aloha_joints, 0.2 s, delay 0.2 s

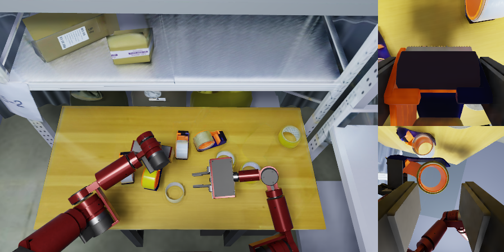R joints 128 -105 80 71 63 -82 -78, 395 -66 174, 1 96 -28, -97 -6 -23, 35. L joints -138 -115 144 -55 -20 94 -47, 497 93 149, 15 -6 -99, -20 -98 3, 58. Camera 12 -7 1307, 48 -3 -88, -1 -100 2
[-2.401, -2.007, 2.510, -0.968, -0.350, 1.647, -0.824, 0.75, 2.236, -1.829, 1.391, 1.247, 1.105, -1.436, -1.367, 0.44]

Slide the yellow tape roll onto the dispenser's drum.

[-2.388, -2.025, 2.518, -0.673, -0.426, 1.491, -0.518, 0.59, 2.194, -1.754, 1.435, 1.350, 1.153, -1.516, -1.343, 1.00]
